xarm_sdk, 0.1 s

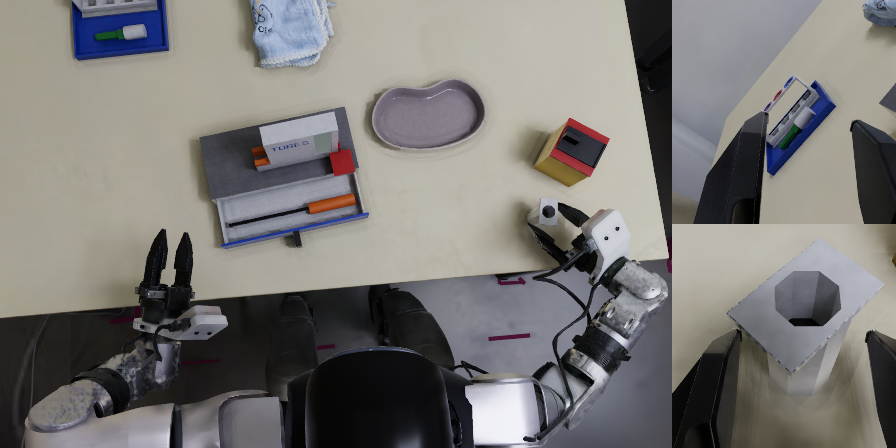R 235 -298 29, 73 53 -44, 58 -81 -2, 47. L 228 239 136, 98 -19 8, -4 -57 -82, 33. Camera 114 31 921, 15 -1 -99, -7 -100 0
right.set_servo_cartesian([234.7, -298.1, 29.2, -177.9, -63.6, 33.6])
right.set_gripper_position(495)
left.set_servo_cartesian([227.7, 238.7, 136.2, -84.2, -34.7, -104.2])
left.set_gripper_position(344)

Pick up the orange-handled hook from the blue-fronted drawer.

right.set_servo_cartesian([219.8, -309.6, 47.2, -178.7, -64.1, 34.6])
right.set_gripper_position(494)
left.set_servo_cartesian([227.6, 238.5, 136.1, -84.1, -34.9, -104.2])
left.set_gripper_position(351)
